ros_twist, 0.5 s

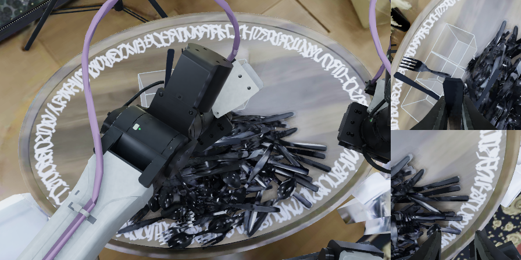R 212 -302 153, 16 -2 -99, -56 -83 -7, 29. L 306 -61 232, 48 -39 -78, -84 -44 -30, 12. Camera 68 12 805, 32 -7 -95, -21 -98 0

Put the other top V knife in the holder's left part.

right_twist: {linear: {x: -0.048, y: 0.084, z: -0.037}, angular: {x: 0.28, y: 0.17, z: -0.24}}
right_gripper: {position: 0.030}
left_twist: {linear: {x: 0.066, y: 0.044, z: 0.017}, angular: {x: -0.33, y: -0.05, z: 0.31}}
left_gripper: {position: 0.000}
